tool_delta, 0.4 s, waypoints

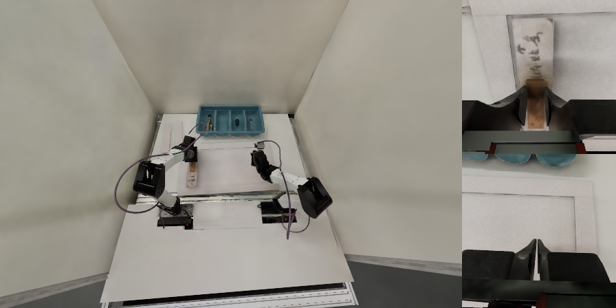R 169 867 495, -7 49 87, 100 -1 8, 3. L -248 910 495, -3 89 46, 100 1 5, 29. Camera 968, 1 86 51, 100 -1 0

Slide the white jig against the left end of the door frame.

R500500500500500500499 L497498505500500500471
